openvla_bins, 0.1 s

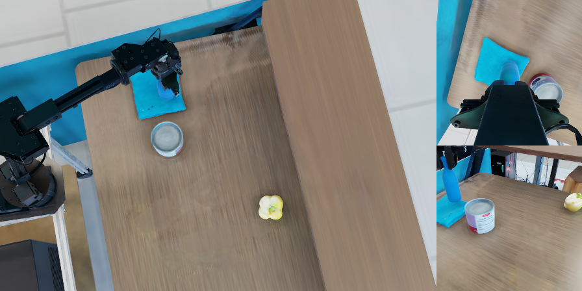R -108 -131 1242, -1 20 98, 59 79 -16, 15. Camera 1318, 0 -20 -98

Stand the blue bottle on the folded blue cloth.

124 126 130 128 128 127 0
